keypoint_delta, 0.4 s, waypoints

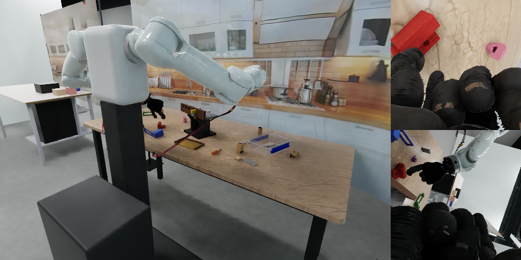R 55 132 1163, -97 -17 -15, 20 -38 -90, 61, tips -26 -114 197, -25 -189 196, 6 -121 123, 17 -127 123, 27 -118 106. L -235 411 1373, 2 96 27, 100 -3 2, 25, tips -4 118 196, -11 157 199, 3 115 136, 20 117 137, 34 114 113. Camera 485, 0 34 94, 100 0 0

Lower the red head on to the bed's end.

R500500500499502504501498496t500500500 L497554518501502500492500499m500500500l500500500
